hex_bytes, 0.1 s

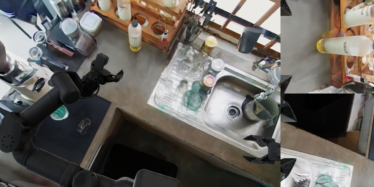R 494 1062 -33, -70 71 10, 15 1 99, 75. L -128 1061 367, 36 70 61, 86 0 -51, 108. Camera 1253, 0 98 20, 100 0 0

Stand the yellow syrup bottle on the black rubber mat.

8008008008008008004C98E07FE8CF8068167F8000
